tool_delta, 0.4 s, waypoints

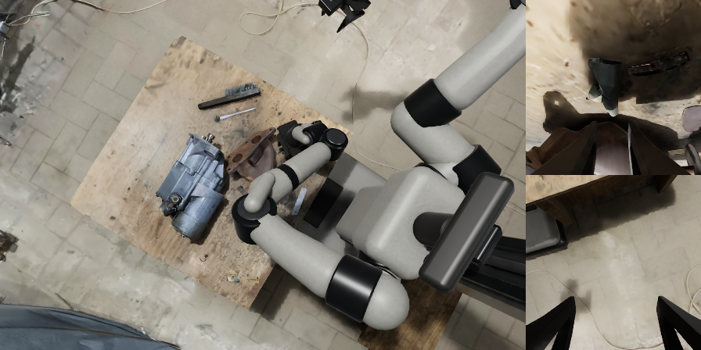R 191 840 488, -32 90 -28, -65 0 76, 61. L 62 986 157, -32 93 -17, 46 0 -89, 23. Camera 1021, 0 100 7, 100 0 0

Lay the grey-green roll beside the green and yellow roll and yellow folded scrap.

R500500500500500500501 L501499525500499497499
